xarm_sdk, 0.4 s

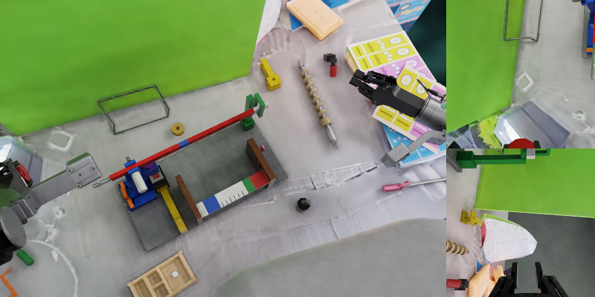R 430 -347 168, 78 62 -3, 3 2 100, 23. L 438 357 193, 63 11 -77, -76 -12 -64, 36. Camera 117 64 928, 32 -11 -94, -32 -95 0
right.set_servo_cartesian([429.5, -347.3, 167.8, 91.8, -0.1, 128.4])
right.set_gripper_position(279)
left.set_servo_cartesian([438.2, 357.2, 193.2, -140.3, 0.2, -80.7])
left.set_gripper_position(434)

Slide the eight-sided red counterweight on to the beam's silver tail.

right.set_servo_cartesian([429.6, -347.1, 167.8, 91.9, -0.1, 128.5])
right.set_gripper_position(269)
left.set_servo_cartesian([405.5, 363.4, 189.3, -124.6, 0.1, -80.8])
left.set_gripper_position(0)
